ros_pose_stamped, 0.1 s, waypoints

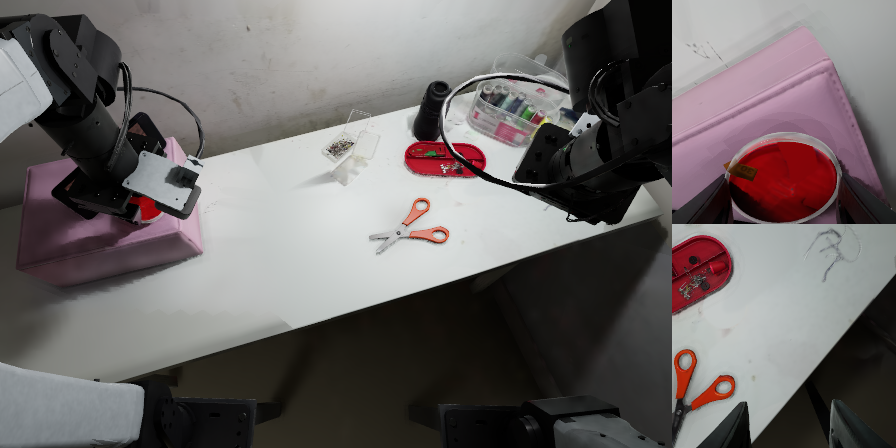R 279 -237 188, 35 -21 -91, -50 -87 0, 40. L 287 289 125, 0 12 -99, -98 20 2, 53. Camera 48 5 569, 42 3 -91, 2 -100 -2
right_pose: {position: {x: 0.2786, y: -0.2374, z: 0.1882}, orientation: {x: 0.945, y: -0.251, z: 0.202, w: 0.055}}
right_gripper: {position: 0.0403}
left_pose: {position: {x: 0.2870, y: 0.2892, z: 0.1249}, orientation: {x: -0.631, y: 0.774, z: 0.044, w: 0.038}}
left_gripper: {position: 0.0535}

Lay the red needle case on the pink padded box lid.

right_pose: {position: {x: 0.2779, y: -0.2377, z: 0.1881}, orientation: {x: 0.944, y: -0.254, z: 0.203, w: 0.054}}
right_gripper: {position: 0.0416}
left_pose: {position: {x: 0.2873, y: 0.2911, z: 0.1258}, orientation: {x: -0.631, y: 0.773, z: 0.048, w: 0.043}}
left_gripper: {position: 0.0478}
